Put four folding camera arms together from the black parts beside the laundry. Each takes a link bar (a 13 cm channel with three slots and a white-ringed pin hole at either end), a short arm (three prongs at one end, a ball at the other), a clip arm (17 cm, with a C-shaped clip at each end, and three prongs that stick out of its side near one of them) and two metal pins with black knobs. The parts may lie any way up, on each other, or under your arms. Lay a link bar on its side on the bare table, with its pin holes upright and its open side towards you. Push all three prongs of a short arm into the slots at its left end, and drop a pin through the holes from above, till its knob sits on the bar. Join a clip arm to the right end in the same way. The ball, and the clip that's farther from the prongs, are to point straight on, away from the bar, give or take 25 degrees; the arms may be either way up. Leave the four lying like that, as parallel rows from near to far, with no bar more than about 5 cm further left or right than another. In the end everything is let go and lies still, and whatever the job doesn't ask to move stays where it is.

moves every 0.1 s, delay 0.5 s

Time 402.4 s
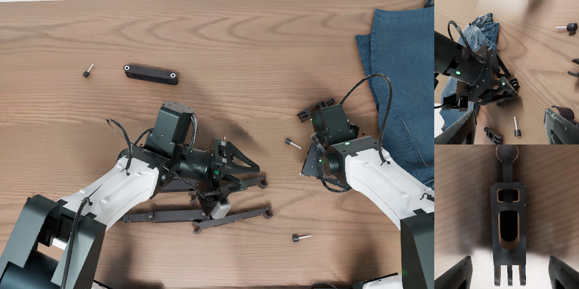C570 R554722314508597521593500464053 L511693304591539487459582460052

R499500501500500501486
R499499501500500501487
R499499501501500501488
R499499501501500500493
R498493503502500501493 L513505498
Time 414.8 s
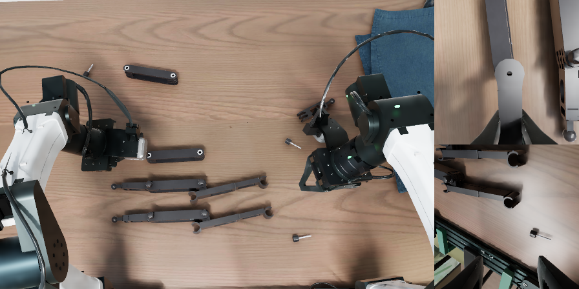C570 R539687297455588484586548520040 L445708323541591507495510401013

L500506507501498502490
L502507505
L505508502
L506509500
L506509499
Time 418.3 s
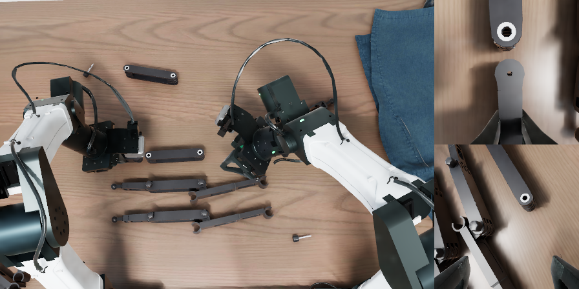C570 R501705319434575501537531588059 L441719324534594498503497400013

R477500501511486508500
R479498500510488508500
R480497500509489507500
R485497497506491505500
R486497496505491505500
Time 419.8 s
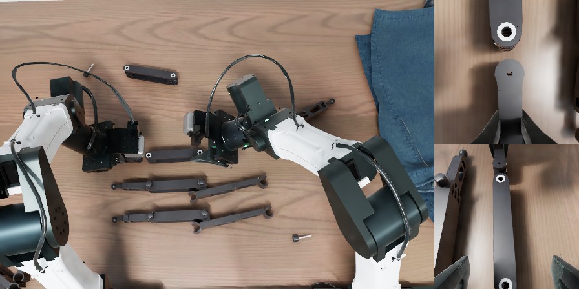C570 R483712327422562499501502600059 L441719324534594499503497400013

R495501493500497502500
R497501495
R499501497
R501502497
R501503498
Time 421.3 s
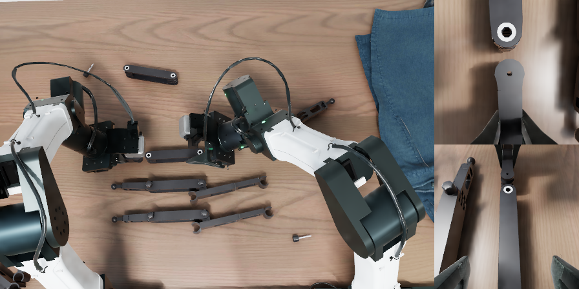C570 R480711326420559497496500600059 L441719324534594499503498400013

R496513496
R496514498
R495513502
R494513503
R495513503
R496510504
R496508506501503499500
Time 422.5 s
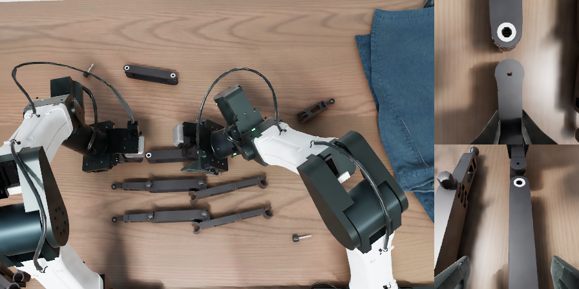C570 R476718324420560494494502600059 L441719324534594499503498400013

R501503505
R501503504
R501503504500502499493
R501503504500501499493
R500502503500501499486
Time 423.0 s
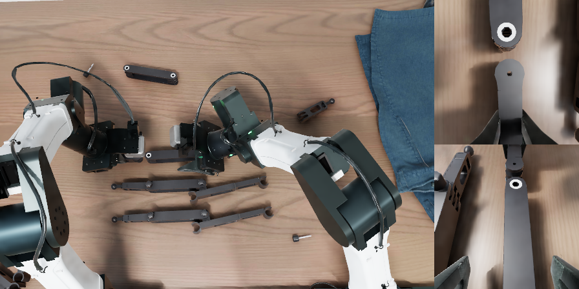C570 R475720325419559496495500600059 L441719324534594499503498400013

R500500503500501500486
R500498503500501500486
R499497502500500500486
R499497502501500500486
R499497502501500501486
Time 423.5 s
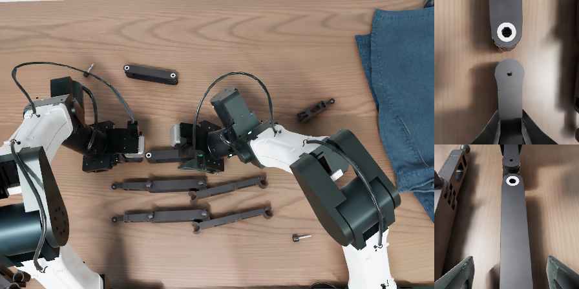C570 R475721325420560497496501600050 L441719324534594499503498400013

R499497502501500501486
R499497502501500501489
R499497501501500501493
R499497501500500501493
R499497501500500501493
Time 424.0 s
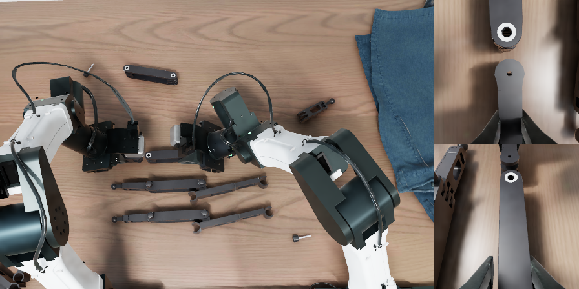C570 R475721325420560497497501600022 L441719324534594499503498400013

R499497501
R499497501
R499498501 L503500500500501500490
R499498501 L505501501500502501490
R499498501 L506501501
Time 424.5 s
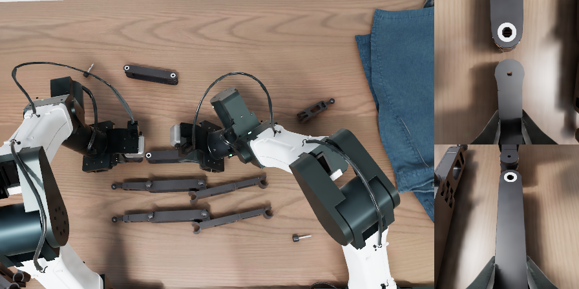C570 R475721325420560497497501600019 L441719324534594498502498400013

L505500501
L503500501
L503500501
L503501500
L503502499
L503503499
L503503499
L504503498
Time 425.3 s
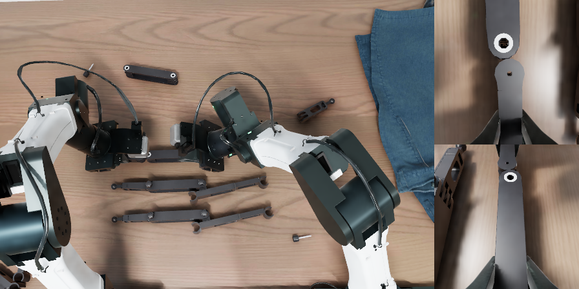C570 R475721326420560498498501600019 L443720324533594498501498400013

L504504498
L504504498
L504504498
L504505498
L502505498
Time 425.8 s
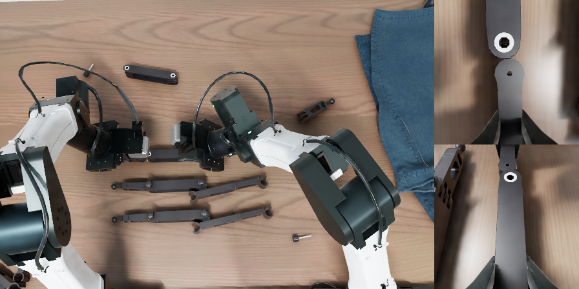C570 R475721326420560498498501600019 L443720324533595499501499400013

L502502498
L503499500500499501490
L505499501500501501490
L507500501
L507500502500502501490
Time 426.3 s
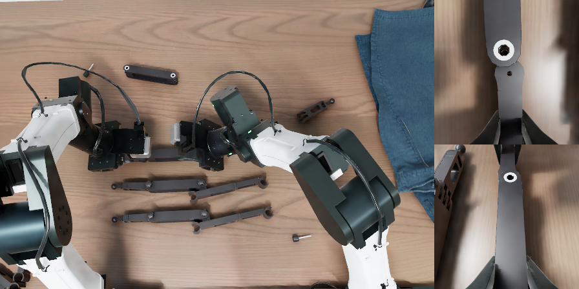C570 R475721326420560498498501600019 L444721325533594499500499400013

L504500501
hold
L499500502
L499500502
L499500502
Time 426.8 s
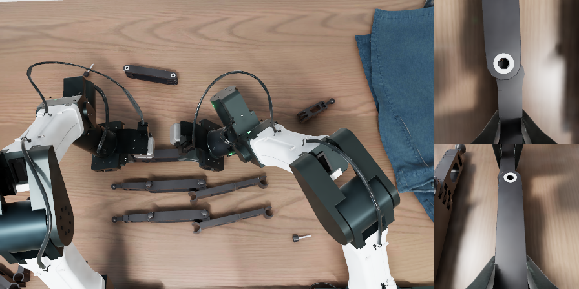C570 R475721326420560498497501600019 L446721324533594498499499400013

L499500502
L498500502
L498500502
L498500502
L498500502
L498499502
L498499501
L498499501
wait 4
L501500501
L502500502501501500490
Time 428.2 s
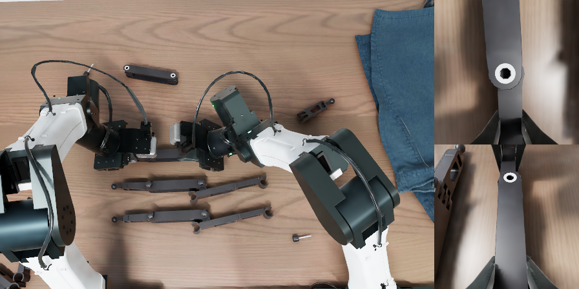C570 R475721326420560498498501600019 L447721325533594498498499400013

L502500501
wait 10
L500500500500500500534
L500500500500500500534
L500500499499500500521
R502501501
R502502502
R502502502
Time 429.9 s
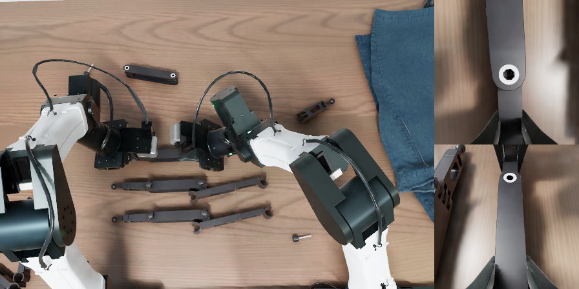C570 R475721326420560497497501600019 L447721325532595498497499400019

R502502502 L499493503501500500500
R502502502 L499487505502499500500
R502501502 L499480507503499500500
R502501502 L499475507504499500500
R502501501 L495466509506498500500
L492458510507497500500
L487464513506491499500
L483474514505486497500
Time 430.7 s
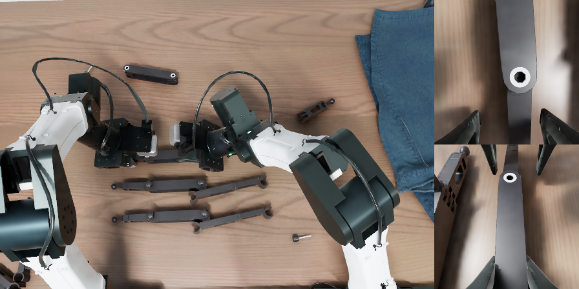C570 R474721325419559496496501600019 L447720326532595498497499400046

L479484517504480495493
L480485522506478493493
L482487526507477492495
L483490527507477491500
L483494526506477490500
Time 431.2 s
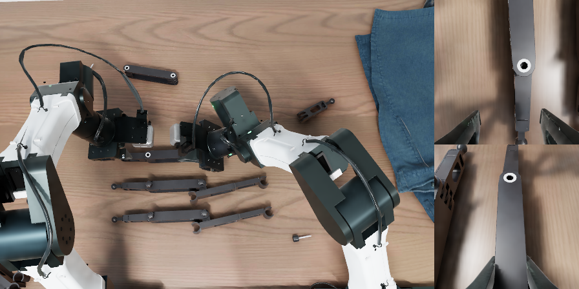C570 R475721326420560497497501600019 L446711328532595501500501400046

L483497526505477489500
L483500527505477488500
L482500527505477487500
L482500527505477486500
L482500527505478485500
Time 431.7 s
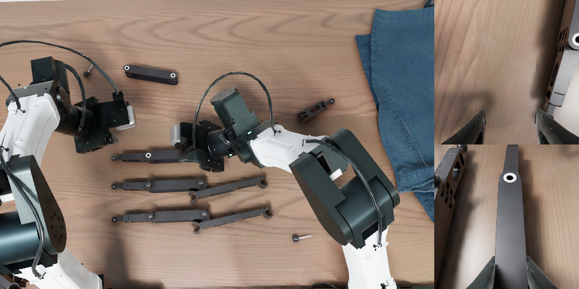C570 R475721325420560497497501600019 L437709336534592517526508404038

L481500528505478485500
L481500528505479484500
L480500529505479483500
L479501529505479483500
L479504528505480482500
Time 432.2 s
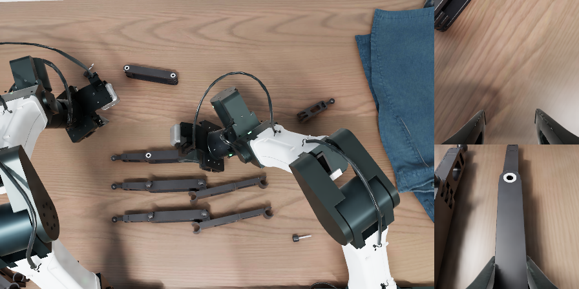C570 R475721325420560497497501600019 L429711348536586536552513416038

L481506525504482483500
L486505518502486485500
L488500516503489487500
L488495517505490488500
L488493517505491489500
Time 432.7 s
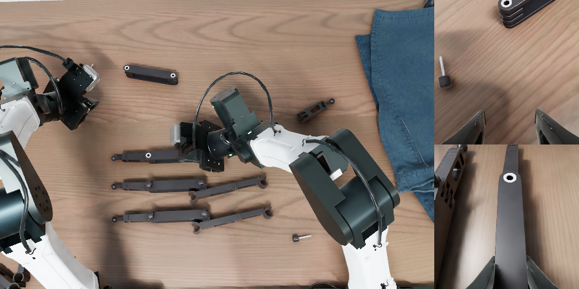C570 R475721325420560497497501600019 L421714360537576553573512433038

L491495510503494491500
L492496508503495492500
L491495508503495494500
L491495509503495494500
L490495509503495494500
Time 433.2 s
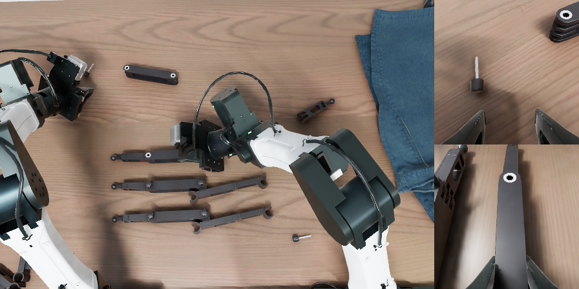C570 R475721326420560497497501600019 L417717368537568564584505446038

L490496509504495494500
L490496508504495494500
L492497505502496495500
L494498502501498496500
L494497501501499497500
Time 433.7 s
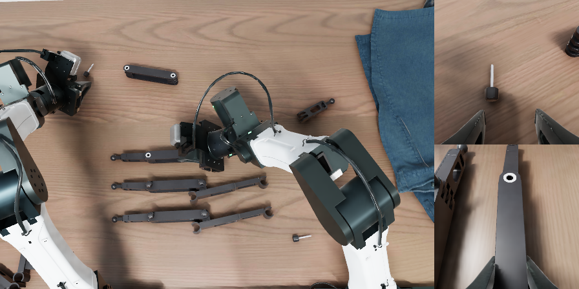C570 R475721326420560497497501600019 L415717372537563568587501451038

L494496501501499497500
L494495502
L493495501
L495497501
L498499500
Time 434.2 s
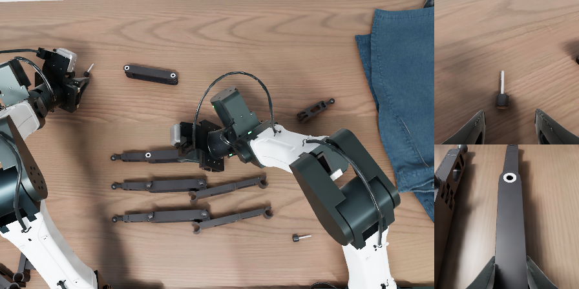C570 R475721326420560497497501600019 L414717374537560571589499455038

hold
hold
hold
hold
L501502502500503501500
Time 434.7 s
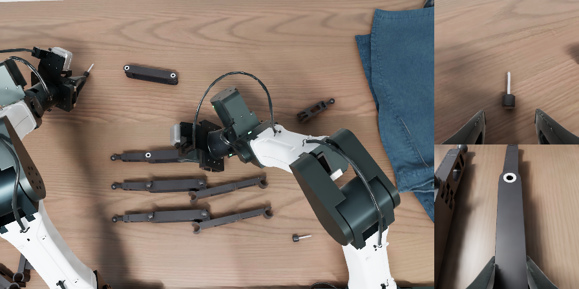C570 R475721326420560497497501600019 L412716374537559572590498456038

L502504504500506501500
L506508506500506501500
L508510506500505501500
L508508504500504501500
L508507504500503501500
L508507505501503502500
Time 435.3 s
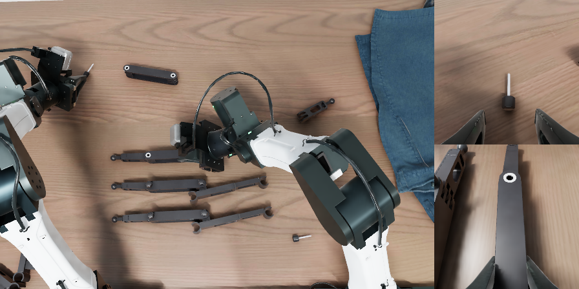C570 R475721326420560497497501600019 L413716375538559571589496455038

L509507505501503502500
L509507507501503502500
L509506508502502502500
L508505509502502502500
L508505506
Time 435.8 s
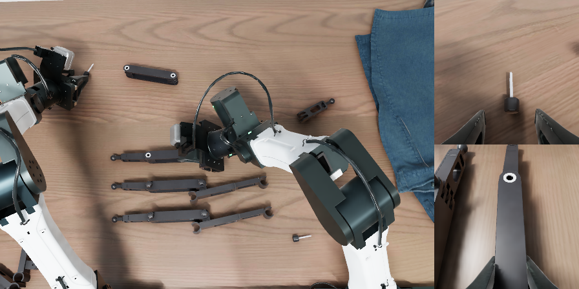C570 R475721326420560497497501600019 L412720376540559570588495453038

L507503504
L506501503
L506501503
L506501502
L506501502
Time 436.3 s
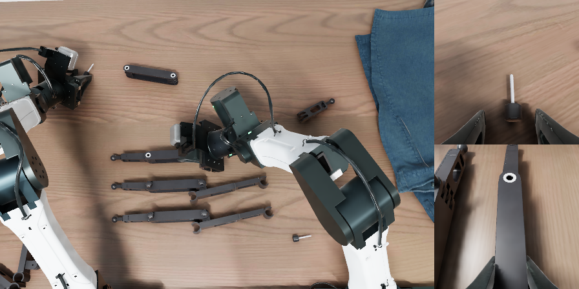C570 R475721326420560497497501600019 L414723378541558570588496452038

L505501502
L502501501
hold
hold
hold
L497504500
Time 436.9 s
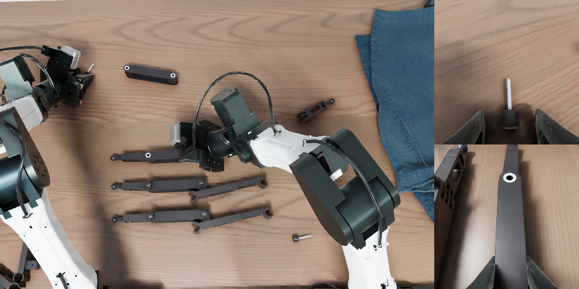C570 R475721326420560497497501600019 L415723379542558570587496451038

L496506500500499501500
L496506500
L497506498
L497506497
L498506497499499500495
L498506497499499500495
L498506497498499500494
L499506496498499500494
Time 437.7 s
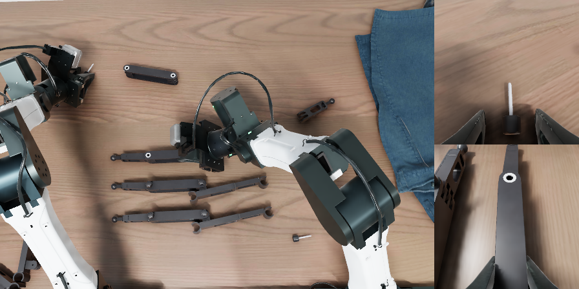C570 R475721326420560497497501600019 L415723380541558570587498451038

L499506496498499500494
L499506496498500500494
L499506497498500500494
L500506497498500500494
L501506497498500500494
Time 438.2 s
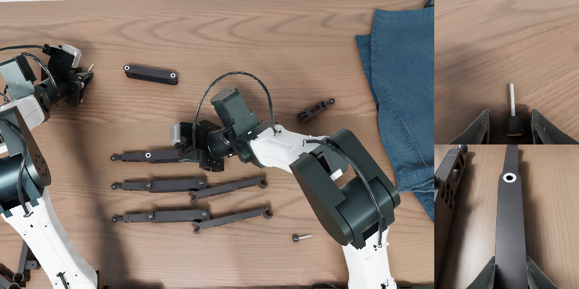C570 R475721326420560497497501600019 L415723380541558571587499451030

L501505497499500499494
L501505497499500499494
L501505497498500499494
L502505497498500499495
L502505497499500499495
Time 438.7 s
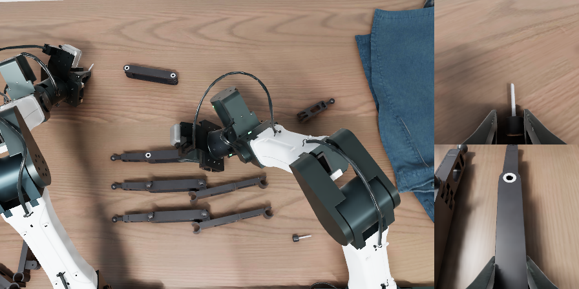C570 R475721326420560497497501600019 L415723381540558571587499451019

L501504498499500499495
L501505497498500499495
L502496498499500499507
L501487500501500500500
L502476501502500501500
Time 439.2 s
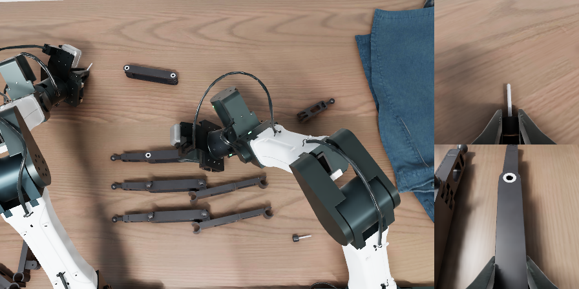C570 R475721326420560497497501600019 L414723381540558571587499451012

L502465502503501501500
L504451500503499500500
L505437501503499499500
L508434499500497496500
L511431500499495494500
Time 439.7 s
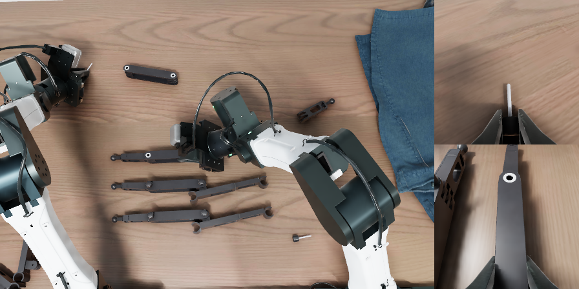C570 R475721326420560497497501600019 L414723380540558571587499451012

L512430501498493492500
L513432501497492491500
L512437500496492491500
L512440501495491492500
L511441502496491493500
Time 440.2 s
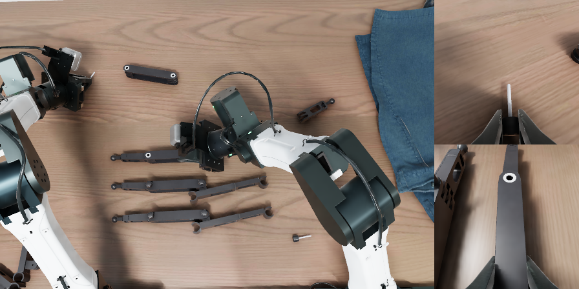C570 R475721326420560497497501600019 L417721373543566562588485455012

L511443503496490493500
L511443504497490494500
L511445505497490495500
L511445505497489495500
L511445505497489496500
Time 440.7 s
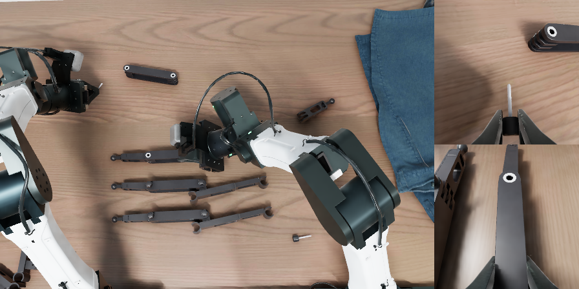C570 R475721326420560497497501600019 L424716363548574546587461471012

L511446504496489496500
L511447504496489497500
L511448504496489498500
L511449503496488498500
L512450503496488499500
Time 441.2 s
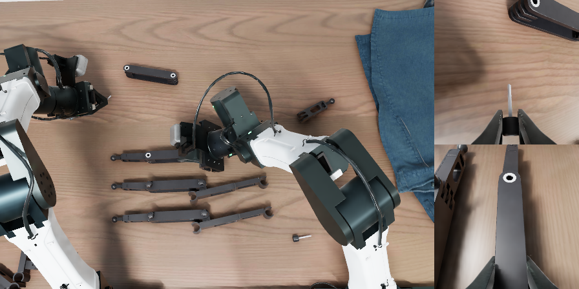C570 R475721326420560497497501600019 L431713355552579531584446495012

L512451502496488499500
L512453502495488500500
L512454501495488501500
L512455501495488502500
L513456500495488502500
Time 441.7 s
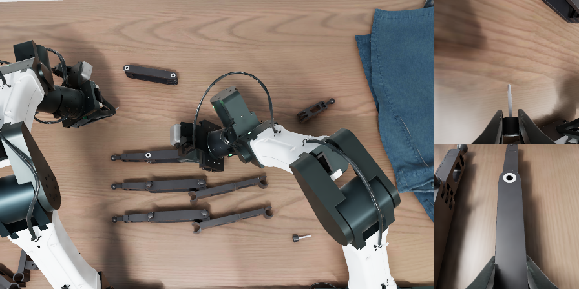C570 R475721326420560497497501600019 L437709347555582516580443521012

L513458500494487502500
L513459499494487503500
L514464497493487504500
L514469494492488504500
L514474494492488505500
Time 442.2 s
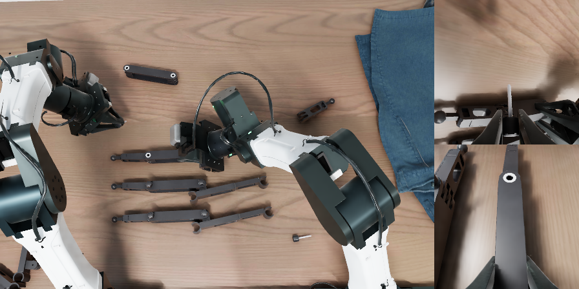C570 R475721326420560497497501600019 L443706338555583500574451545012

L514479495492488505500
L515483493491488506500
L514487491490488506500
L510488495494491505500
L507490497495491505500
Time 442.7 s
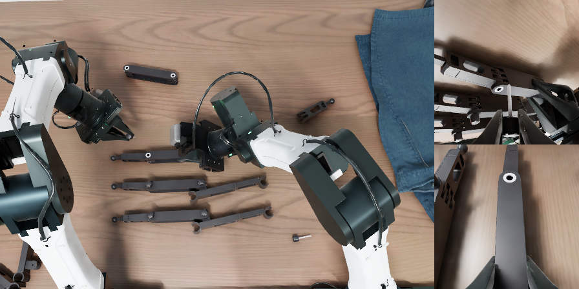C570 R475721326420560497497501600019 L449703330555582483568468566012

L505492498496491504500
L506494497495492504500
L505494499497493504500
L504496504501495503500
L502497508504496502500
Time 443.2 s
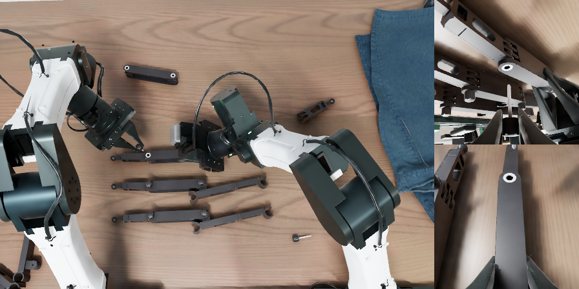C570 R475721326420560497497501600019 L454703324552581472562487578012

L501498511506497501500
L501499513507498501500
L501498512507498501500
L501495512507498501500
L501492510506499501500
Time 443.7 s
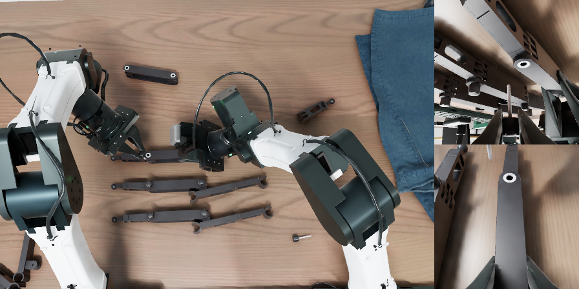C570 R475721326420560497497501600019 L456704321551580467556498583012

L501490511506499501500
L501490511507499501500
L501490511507499500500
L501490510507499500500
L502489508506499500500
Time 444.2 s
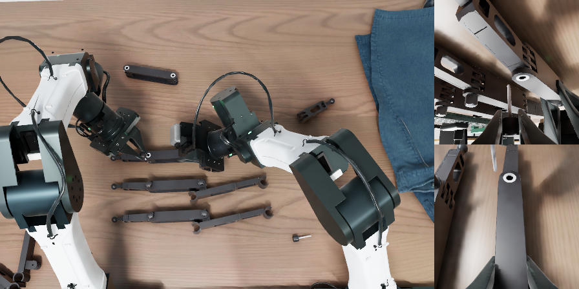C570 R475721326420560497497501600019 L456707321551580468555498583012

L502489507505499500500
L501490506504500500500
L501492505503500500500
L500496503
L501497501
